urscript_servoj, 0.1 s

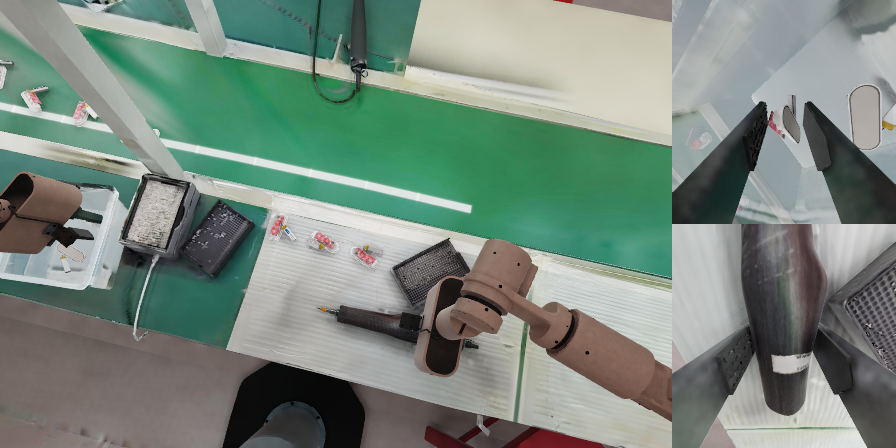R joints -18 67 8 -97 73 93 -15, 354 -238 21, 0 0 -100, 100 -4 0, 51. L joints 50 48 -57 -107 -62 98 82, 404 447 43, 20 -22 -95, -81 50 -29, 34. Camera 267 -85 881, 29 7 -96, 23 -97 0
servoj([-0.3164, 1.1745, 0.1452, -1.6896, 1.2819, 1.6225, -0.2611]) # right
rq_move(97) # right
servoj([0.8746, 0.8335, -1.0015, -1.8726, -1.0767, 1.7035, 1.4297]) # left
rq_move(150) # left

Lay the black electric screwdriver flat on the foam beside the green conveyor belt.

servoj([-0.2680, 1.1698, 0.1713, -1.7128, 1.3333, 1.6661, -0.2467]) # right
rq_move(167) # right
servoj([0.7954, 0.7992, -1.0476, -1.9160, -1.1740, 1.8037, 1.3943]) # left
rq_move(149) # left
